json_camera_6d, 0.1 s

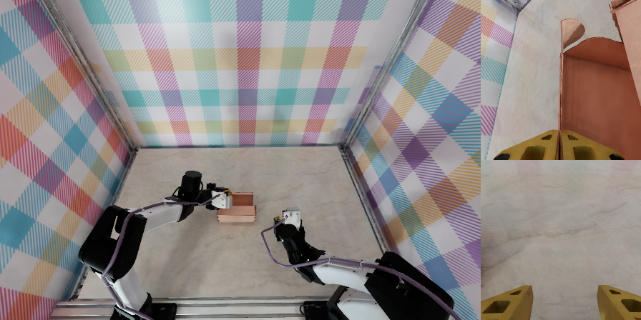R 173 227 820, -1 -40 92, 100 -4 0, 43. L -46 137 856, 80 0 60, -1 100 2, 1. Camera 860, -1 -64 -77
{"right": {"position": [0.173, 0.227, 0.820], "rotation": [-0.035, -0.918, -0.396, 0.999, -0.037, -0.002], "gripper": 0.043}, "left": {"position": [-0.046, 0.137, 0.856], "rotation": [0.604, 0.017, -0.796, -0.006, 1.000, 0.016], "gripper": 0.001}}

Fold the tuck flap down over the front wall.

{"right": {"position": [0.173, 0.227, 0.820], "rotation": [-0.035, -0.918, -0.396, 0.999, -0.038, -0.001], "gripper": 0.044}, "left": {"position": [-0.045, 0.104, 0.848], "rotation": [0.586, 0.054, -0.808, 0.006, 0.997, 0.071], "gripper": 0.000}}
